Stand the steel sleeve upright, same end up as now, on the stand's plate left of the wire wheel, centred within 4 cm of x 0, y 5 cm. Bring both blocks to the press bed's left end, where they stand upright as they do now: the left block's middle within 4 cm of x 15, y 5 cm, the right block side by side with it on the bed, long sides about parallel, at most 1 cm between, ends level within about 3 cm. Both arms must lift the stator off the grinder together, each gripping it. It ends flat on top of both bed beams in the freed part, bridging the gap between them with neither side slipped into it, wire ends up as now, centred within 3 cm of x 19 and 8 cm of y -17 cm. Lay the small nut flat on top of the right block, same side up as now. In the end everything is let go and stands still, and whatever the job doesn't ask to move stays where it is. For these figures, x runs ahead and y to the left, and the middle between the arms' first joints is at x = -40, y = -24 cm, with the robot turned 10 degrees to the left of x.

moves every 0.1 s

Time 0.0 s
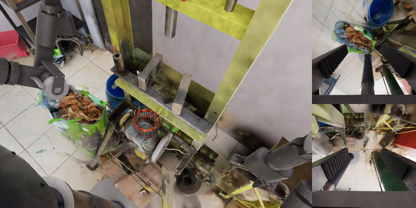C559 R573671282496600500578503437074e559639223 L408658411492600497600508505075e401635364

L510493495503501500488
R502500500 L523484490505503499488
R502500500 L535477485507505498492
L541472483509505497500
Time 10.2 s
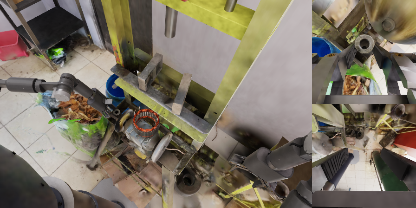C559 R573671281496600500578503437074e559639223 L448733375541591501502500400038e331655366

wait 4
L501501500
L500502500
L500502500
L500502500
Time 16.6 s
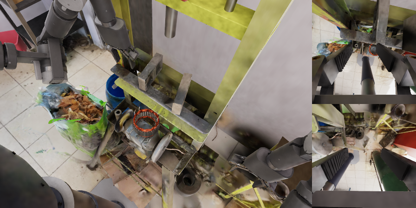C559 R573671281496600500578503437074e559639223 L474632374509598515588499452056e416609373

L524508506505499498500e500494504
L539515512510499496500e499491507
L543519518512499495500e499490508
L538519520511500495500e499491507
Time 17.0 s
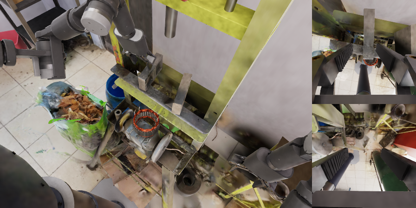C559 R573671281496600500578503437074e559639223 L491639379516595528588499453056e416606375

L523513515508500497500e499494505
L508505506504500500500e500496502
hold
hold
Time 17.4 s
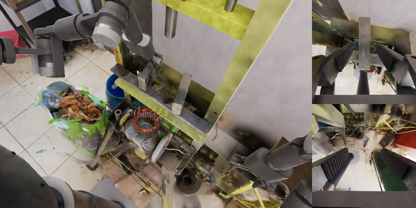C559 R573671281496600500578503437074e559639223 L495641382517593533588500453056e415605376

hold
hold
L502510503e497505501
L505527508e492513502
L503531509500501500500e491515502
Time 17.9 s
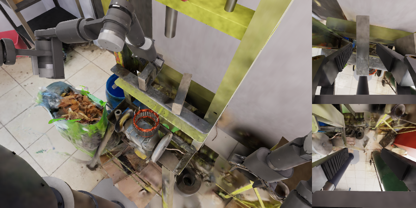C559 R573671281496600500578503437074e559639223 L497647383518592533588500453056e414607376

L499518505e494509502
L499505501
L500501500
hold
hold
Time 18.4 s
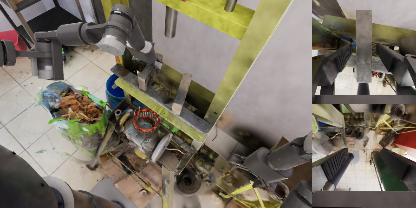C559 R573671281496600500578503437074e559639223 L497650384518593533588500452056e413609376

L500500500500500500460
L500500500500500500460
L500500500500500500460
L500500500500500500468
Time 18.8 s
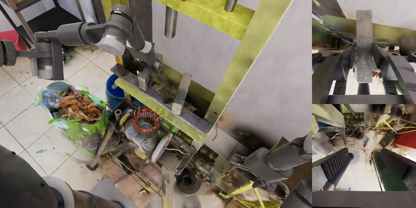C559 R573671281496600500578503437074e559639223 L496650384518593533588500452032e413609377

L500500500500500500468
L500500500499500500468
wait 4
L500493500
L500487500
L500484500
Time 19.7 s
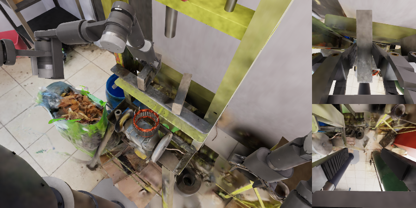C559 R573671281496600500578503437074e559639223 L495649384516593532588501452032e413608377

L501482501
L502488501e505498496
L502495500e503502495
L501499498
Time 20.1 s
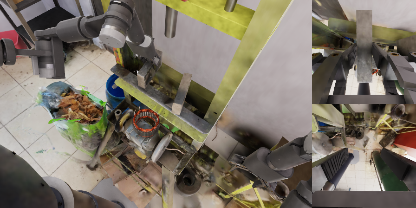C559 R573671281496600500578503437074e559639223 L496645384517593532588501452032e414607376

hold
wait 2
L488500514500501500490e490508506
L463503540500503500490e469524517
L455506546500502500490e463528519
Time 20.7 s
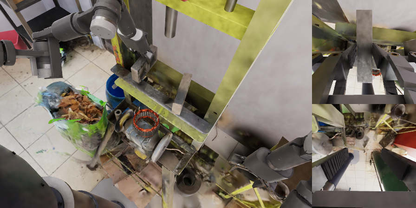C559 R573671281496600500578503437074e559639223 L487645394518593532586501449032e409611379

L474505525e479515510
L494502505
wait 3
L500501500
L500502500
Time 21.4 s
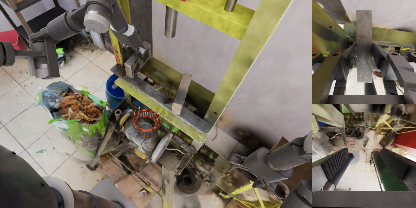C559 R573671281496600500578503437074e559639223 L483646398518593532586501449032e404615381

L500503500
L500503500
L500502500
L500502500
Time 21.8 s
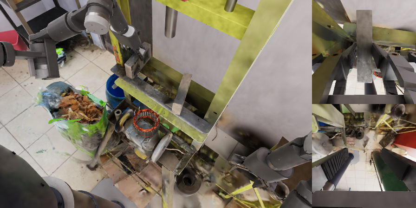C559 R573671281496600500578503437074e559639223 L483647398518593532586501449032e403615382

L500503500e497498504
L500503500e496498505
L499502501
hold
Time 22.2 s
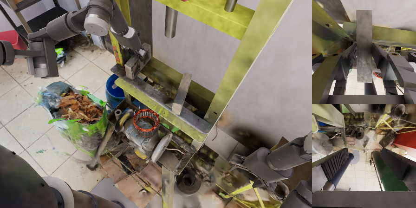C559 R573671281496600500578503437074e559639223 L483648398518593532586501449032e403615382

L500502500
L500503500
L500503500
L500502500
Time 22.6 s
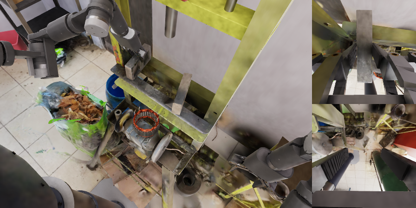C559 R573671281496600500578503437074e559639223 L483649398518593532586501449032e402615382

L500502500
L500503500
L500503500
L500502500
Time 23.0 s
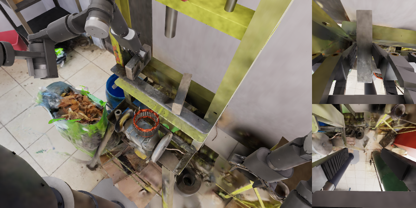C559 R573671281496600500578503437074e559639223 L483650398518593532586501449032e402616382

L500503500
L500500500
L500500500
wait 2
L500501500500500500514
L500501500500500500513
L500501500500500500512
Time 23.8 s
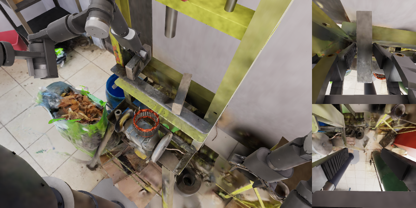C559 R573671281496600500578503437074e559639223 L484650398518593532586500450041e402616382

L499501500500500500505
hold
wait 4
L498487497
L496474494
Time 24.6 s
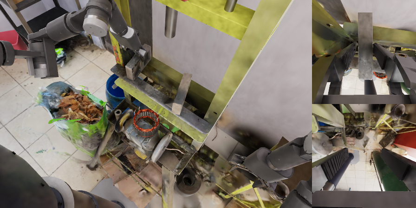C559 R573671281496600500578503437074e559639223 L482646398518593532586501450043e403614382

L490467484498500501500
L483465475496500502500
L484471475497501501500
L487478477497501501500
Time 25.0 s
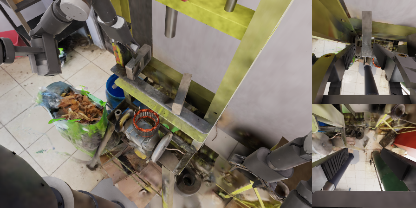C559 R573671281496600500578503437074e559639223 L475634388515595528586501450043e407610381

L493489487e502491503
L501496496e498494505
L499499502
hold
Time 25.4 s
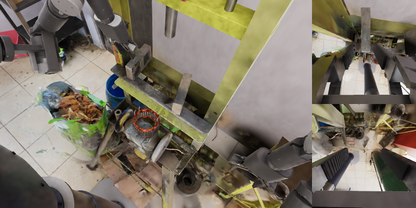C559 R573671281496600500578503437074e559639223 L475632386515595526586500449043e408608381

hold
L492503499497499501500e498504500
L473511496490496504500e494513498
L452518492483494508500e489522496
L439521488478493510500e486528494
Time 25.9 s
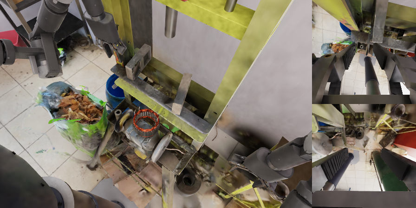C559 R573671281496600500578503437074e559639223 L459637384505599510589500455043e405614381

L437520487478493510500e485529492
L445516489482495508500e487525492
L467510493488498504500e491517494
L487505497495499501500e496507498
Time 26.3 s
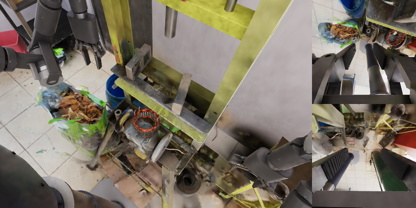C559 R573671281496600500578503437074e559639223 L440642381495599488592500460043e400622378

L498501499
hold
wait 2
R492492508503499498484
R484485516505497497484
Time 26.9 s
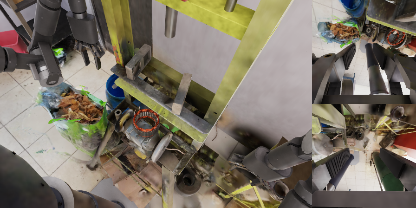C559 R571670283498600502578503438063e560638224 L440642380495599487592500460043e400623378

R475479525508495496489
R470474530510494494500
R468473531510494494500e553448480
R473472528509493493500
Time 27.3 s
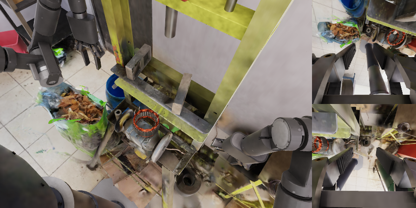C559 R556660298503598518583508444056e568626224 L440642380495599487592500460043e400623378

R482472522508494491500
R481470524509494491500e543395495
R480469526509494491500e524402507
R479468527509495491500
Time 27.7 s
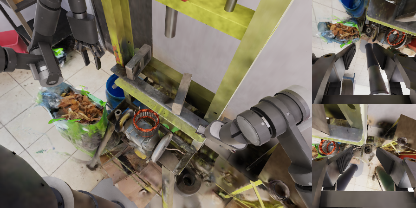C559 R546649309512594531587505451056e585587222 L440642380495599487592500460043e400623378

R475468529510494492500
R471469530510493492500e491425522
R478474525508494493500e487440521
R481478521507495494500
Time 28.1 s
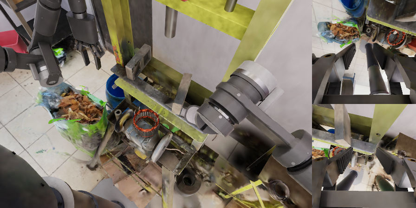C559 R535637321517588545591503459056e582562230 L440642380495599487592500460043e400623378

R490488511504498497500
R496496503
Re499495500
Re499495500
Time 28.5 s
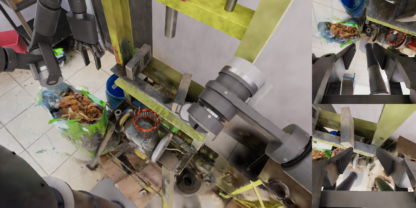C559 R533636323518587547592503460056e581558232 L440642380495599487592500460043e400623378

hold
hold
hold
R498501505501499499500e498504505
R491502520503495497500e495522517
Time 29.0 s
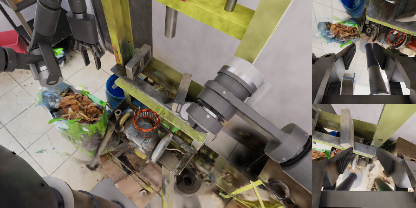C559 R533635325519586548592501462056e580561234 L440642380495599487592500460043e400623378

R482505536504492496500e490544530
R475508546506493497500e482563537
R474511547506495498500e475575536
R478515541504498500500e469578530
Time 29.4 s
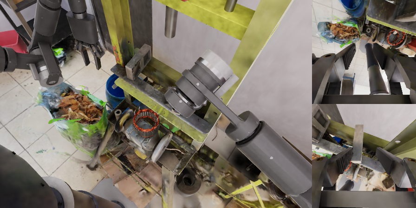C559 R527637345521579557595497470056e573584247 L440642380495599487592500460043e400623378

R483518530502501502500e466574522
R489519519501503503500e469560513
R492515509500503503500e480537506
R495508502e491515502
